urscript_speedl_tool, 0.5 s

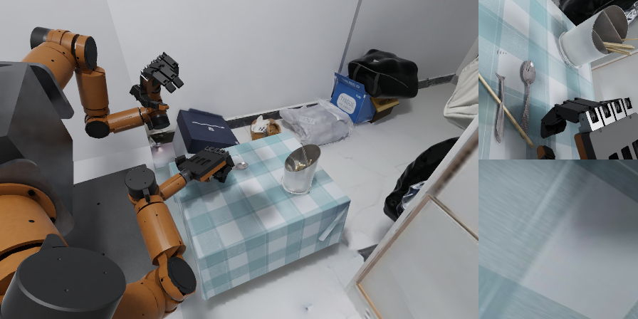R -97 769 690, 16 99 3, -96 16 -24, 25, tips -95 -80 142, -88 -103 145, -63 -119 143, -37 -90 43, -19 -109 35. L -245 488 812, 60 50 -62, 64 -77 1, 84, tips -95 67 155, -127 154 153, -103 174 151, -37 90 43, -19 109 35. Camera 794, 0 70 72, 100 0 0

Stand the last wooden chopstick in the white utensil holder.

speedl(in_tool([-0.012, 0.011, 0.028, 0.00, 0.00, 0.00]), a=5) # right
rq_move(213) # right
set_thumb([0.000, 0.000, 0.000]) # right
set_index([0.000, 0.001, -0.003]) # right
set_middle([0.000, 0.000, 0.000]) # right
set_ring([0.000, 0.000, 0.000]) # right
set_little([0.000, 0.000, 0.000]) # right
speedl(in_tool([0.000, 0.000, 0.000, 0.00, 0.00, 0.00]), a=5) # left
rq_move(113) # left
set_thumb([0.000, 0.000, 0.000]) # left
set_index([0.000, 0.000, 0.000]) # left
set_middle([0.000, 0.000, 0.000]) # left
set_ring([0.000, 0.000, 0.000]) # left
set_little([0.000, 0.000, 0.000]) # left
